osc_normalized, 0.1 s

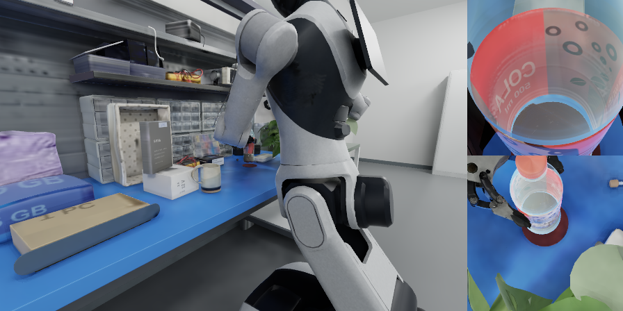R 375 -328 340, 61 52 -60, 64 -76 -1, 120. L 436 -261 148, 18 -95 -28, -98 -18 1, 68. Camera -326 724 298, 66 -73 -19, -74 -67 0

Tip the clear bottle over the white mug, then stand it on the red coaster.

[0.000, 0.000, 0.000, 0.000, 0.000, 0.000, -1.00, 0.001, 0.001, -0.011, 0.000, -0.006, 0.001, 0.53]
